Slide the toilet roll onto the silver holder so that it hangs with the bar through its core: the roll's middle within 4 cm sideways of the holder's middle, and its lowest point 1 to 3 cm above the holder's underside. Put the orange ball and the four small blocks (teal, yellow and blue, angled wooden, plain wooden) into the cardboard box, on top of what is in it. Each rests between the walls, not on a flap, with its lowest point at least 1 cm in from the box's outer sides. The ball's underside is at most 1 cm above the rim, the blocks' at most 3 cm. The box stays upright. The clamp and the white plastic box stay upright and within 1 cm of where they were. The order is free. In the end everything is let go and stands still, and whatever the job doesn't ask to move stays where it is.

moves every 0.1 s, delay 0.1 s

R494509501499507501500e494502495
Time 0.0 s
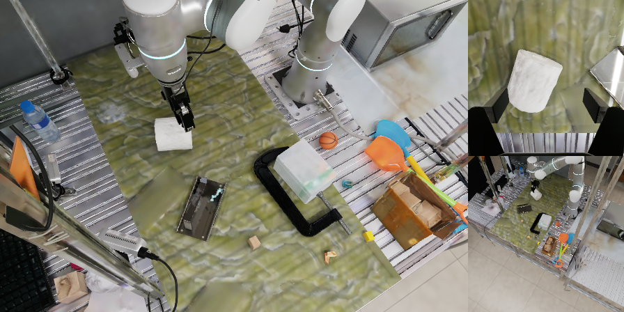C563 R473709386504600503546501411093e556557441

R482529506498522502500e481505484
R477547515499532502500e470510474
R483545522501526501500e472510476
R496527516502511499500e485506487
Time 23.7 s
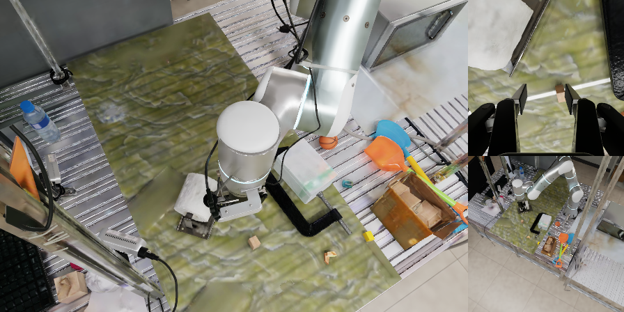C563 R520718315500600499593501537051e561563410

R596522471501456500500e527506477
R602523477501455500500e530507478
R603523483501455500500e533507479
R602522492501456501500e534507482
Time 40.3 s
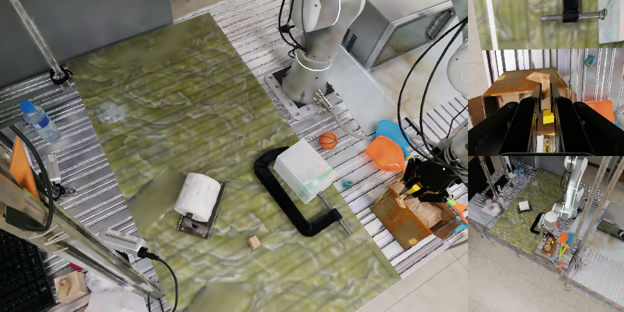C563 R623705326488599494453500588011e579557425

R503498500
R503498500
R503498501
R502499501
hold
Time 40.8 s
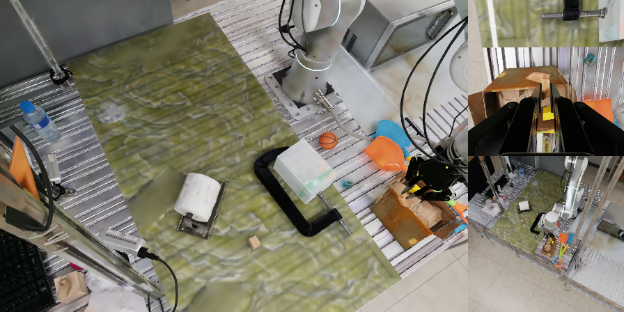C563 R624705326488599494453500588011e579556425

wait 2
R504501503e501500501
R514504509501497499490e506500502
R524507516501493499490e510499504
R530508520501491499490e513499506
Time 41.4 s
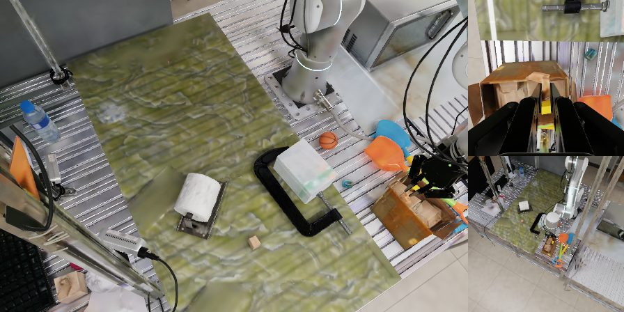C563 R629706330490599494448500586011e581556426

R532508524501491498490e513499507
R527507521500493499490e510499507
R517504514500496500490e506499504
R507502506e503500502
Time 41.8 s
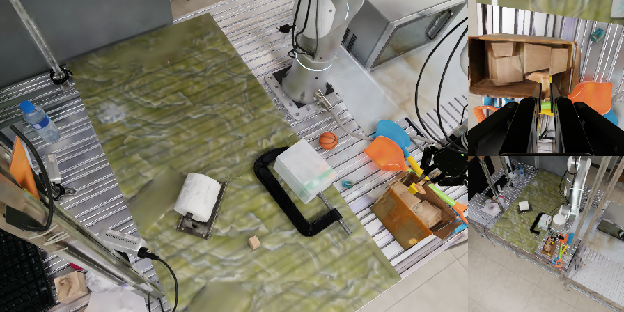C563 R640709338492600494440500580011e585556428

hold
R498500499
R498500499
hold
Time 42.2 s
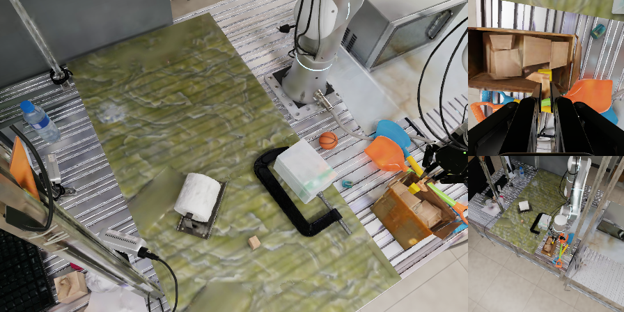C563 R640709339492600494440500580011e585556428

hold
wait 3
R500504500
R500507500
R499510501
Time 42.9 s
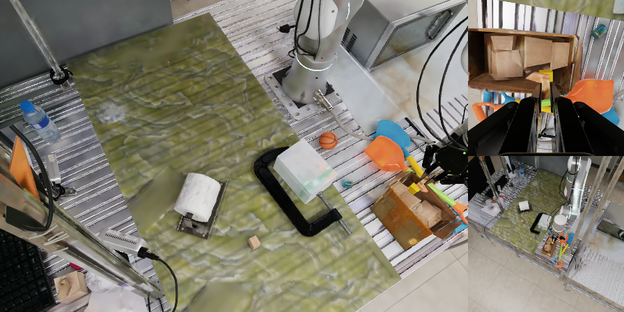C563 R641709338493600494440501580011e586556428

R498512501
R498508501501499500514
R498505502501500500509
R498502500500500500509
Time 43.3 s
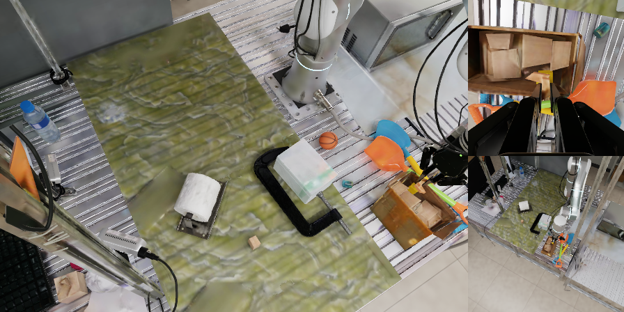C563 R641712339493600494440500580019e587556427

R498502500
R498501500
hold
hold
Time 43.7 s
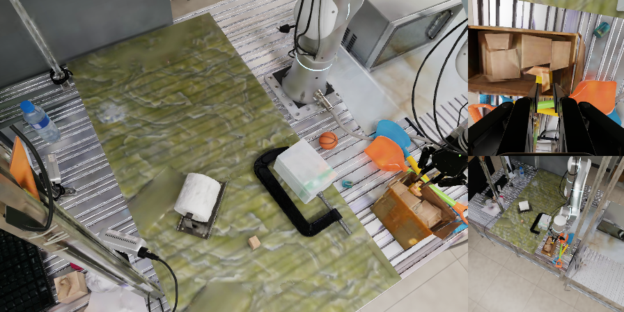C563 R640712338493600494439500580020e586556427

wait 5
R500495500
R500490500
R496476501500503499500
R491466502501505498500
R479462504502509495529
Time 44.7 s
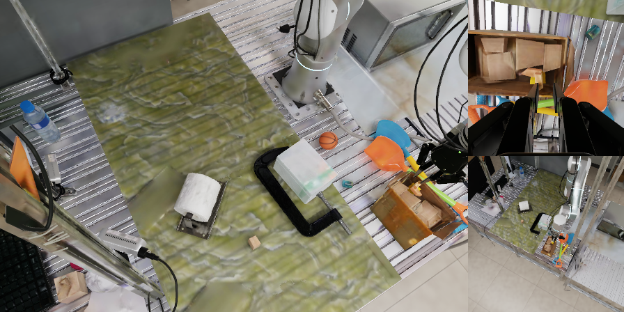C563 R637706341492600497442497581020e582555431

R467462506503513494529
R458463507503516494528
R458464507503516493515
R462468507503514494500
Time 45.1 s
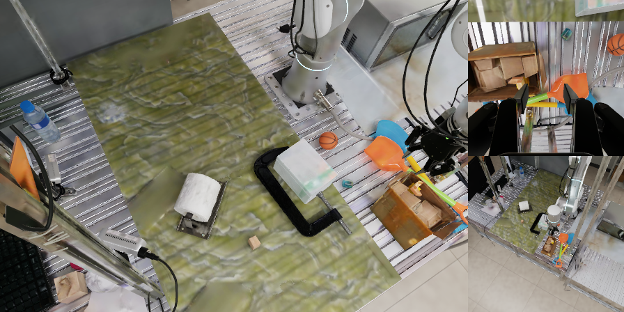C563 R623693346499600505458495591048e572554441

R465472505502513495500
R477479502501509496500
R485485500500506497500
R494492500500503498500
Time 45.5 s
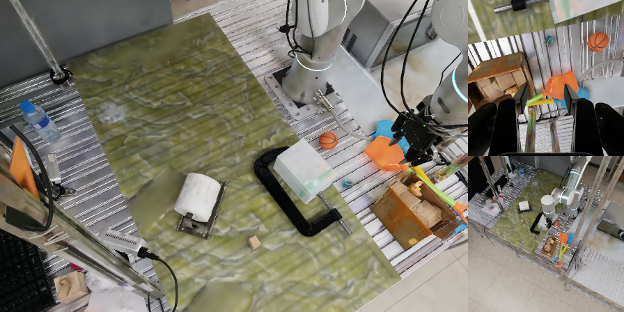C563 R613686348504600508469494595048e565555449

R498496500
hold
hold
R502506499500502499500e502500498
R504525498502507497500e510499488
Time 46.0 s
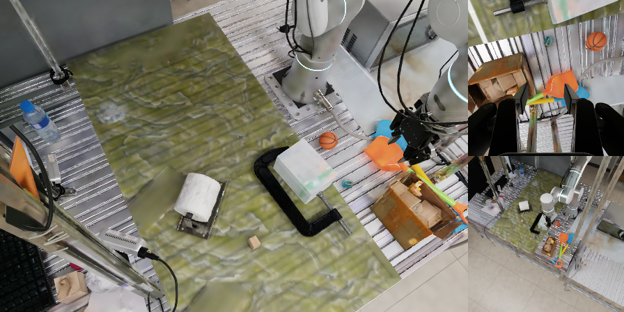C563 R613685347506600507471495596048e566555449

R502550500504513495500e520498475
R494573504506518495500e526499463
R484585510507522496500e527501453
R474586516508524498500e525504449
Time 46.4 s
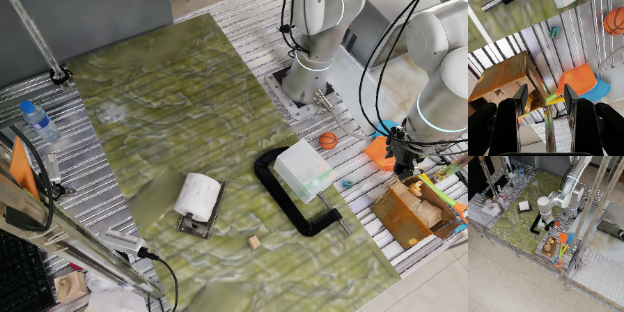C563 R614707344519598507494494600048e572555439

R467579521508524499500e520507450
R467564521507520500500e513508457
R475542519505513501500e507506471
R489520512503505501500e503503487
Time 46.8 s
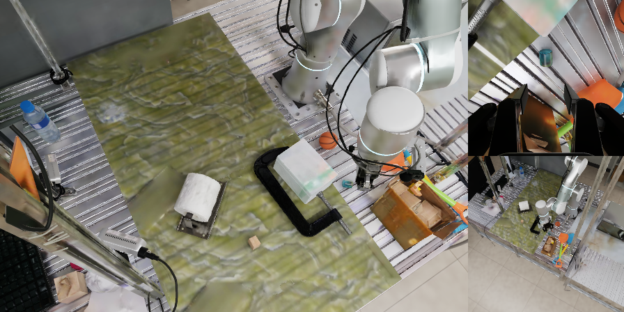C563 R603731349522597508522487597048e578556425

R497507506
R500502501
hold
hold
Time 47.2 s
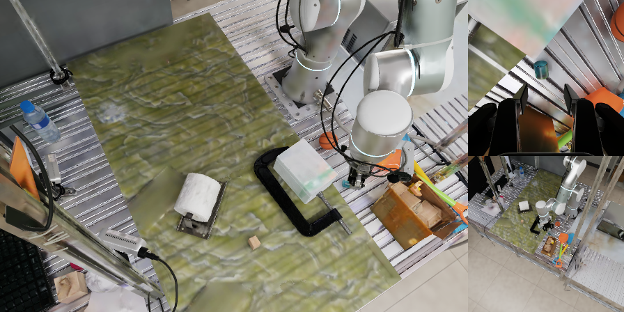C563 R603732351522597509523486596048e580558419

R502515500e507505484
R502541499e520515455
R499551505e525520447
R497534511503500502500e516514466
R498513506
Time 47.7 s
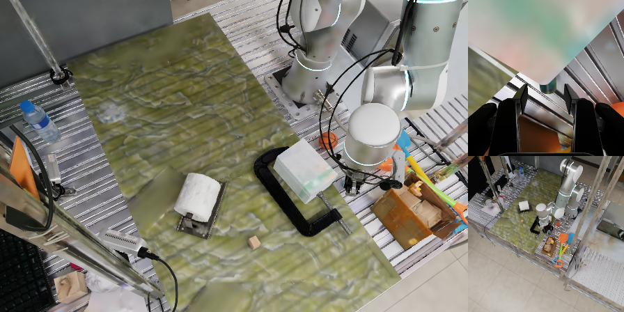C563 R603746351522597509523486596048e584561410

R501502501
hold
hold
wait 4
R500500500500500500460
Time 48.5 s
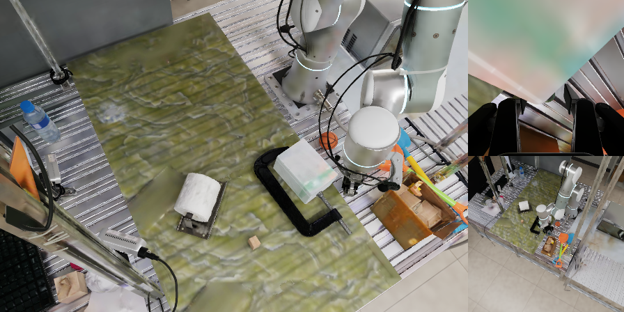C563 R603746351522597509523486596048e585562408

R500500500500500500460
R500500500500500500460
R500500500500500500469
R500500500500500500477
